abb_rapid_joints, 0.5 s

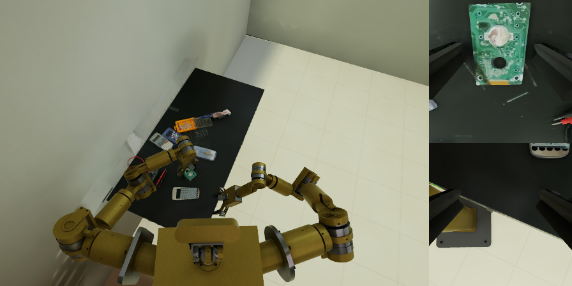R joints -54 73 44 -115 50 95 -9, 245 -31 55, 1 50 -86, 100 -2 0, 81. L joints 19 98 -22 -47 -58 95 71, 464 120 10, 1 1 -100, -69 73 0, 75. Camera -113 -6 1324, 51 -2 -86, -3 -100 1
T_ROB_R: MoveAbsJ [-53.7,73.3,44.4,-115.2,49.7,94.9,-8.9], vmax, fine, tool0;
T_ROB_R: g_MoveTo 80.7;
T_ROB_L: MoveAbsJ [19.4,97.8,-21.6,-46.9,-58.4,94.8,71.2], vmax, fine, tool0;
T_ROB_L: g_MoveTo 75.0;

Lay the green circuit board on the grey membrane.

T_ROB_R: g_MoveTo 81.8;
T_ROB_L: MoveAbsJ [19.8,98.1,-21.2,-46.0,-58.4,94.2,71.6], vmax, fine, tool0;
T_ROB_L: g_MoveTo 74.3;
